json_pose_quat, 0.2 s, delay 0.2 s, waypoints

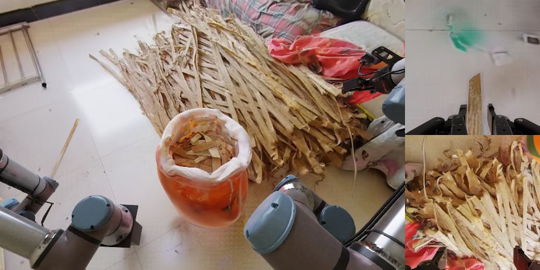R 379 -442 745, 51 1 -86, -4 100 -1, 88. L -88 785 28, -48 -31 -82, -54 84 0, 30. Camera -150 50 1265, 53 0 -85, 5 -100 2
{"right": {"position": [0.379, -0.442, 0.745], "rotation": [0.263, -0.020, 0.965, -0.001], "gripper": 0.088}, "left": {"position": [-0.088, 0.785, 0.028], "rotation": [0.289, 0.269, -0.915, 0.085], "gripper": 0.030}}

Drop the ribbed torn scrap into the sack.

{"left": {"position": [-0.093, 0.780, 0.024], "rotation": [0.290, 0.276, -0.913, 0.086]}}
